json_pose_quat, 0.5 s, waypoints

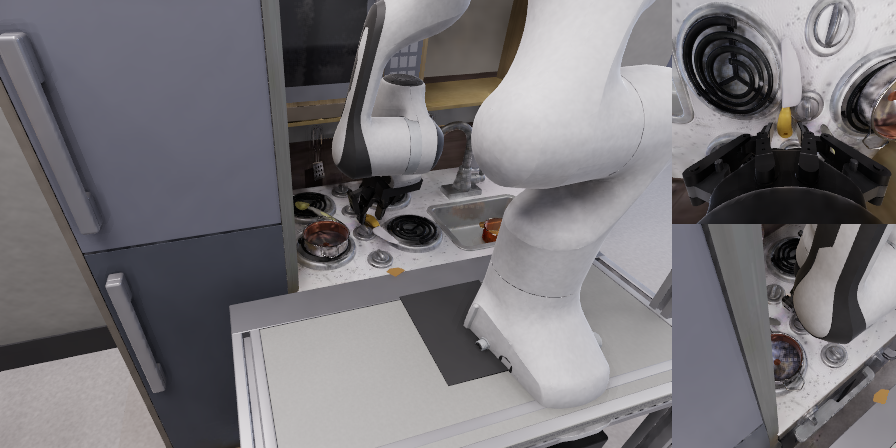R 400 77 92, 23 4 -97, -17 99 0, 38. Camera -308 359 588, 79 -22 -57, -27 -96 0
{"arm": {"position": [0.400, 0.077, 0.092], "rotation": [0.116, -0.086, 0.989, 0.012], "gripper": 0.038}}

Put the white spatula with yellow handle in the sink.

{"arm": {"position": [0.398, 0.077, 0.094], "rotation": [0.116, -0.083, 0.990, 0.012], "gripper": 0.000}}
